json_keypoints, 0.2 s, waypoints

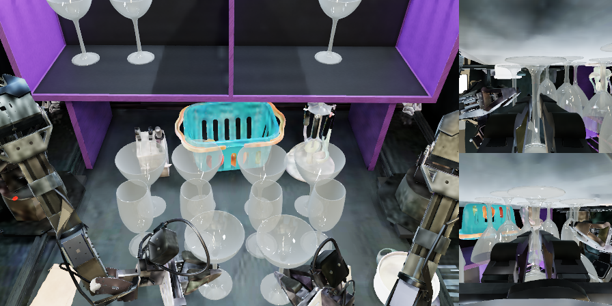R -224 -99 77, 70 66 -27, -69 73 0, 8. L -214 30 68, 29 -92 -27, 95 30 1, 5. Camera -635 2 745, 75 0 -66, 1 -100 1
{"right": {"points": [-308.5, -178.0, 109.3, -214.7, -109.1, 77.1, -234.0, -88.6, 77.0]}, "left": {"points": [-248.6, 140.6, 101.0, -202.2, 34.1, 68.5, -225.7, 26.8, 68.3]}}

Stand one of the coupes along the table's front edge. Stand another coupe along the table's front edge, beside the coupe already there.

{"right": {"points": [-304.3, -180.9, 92.2, -212.5, -109.3, 61.7, -226.2, -94.7, 61.3]}, "left": {"points": [-250.4, 145.2, 86.2, -207.1, 37.3, 54.9, -226.2, 31.5, 54.5]}}
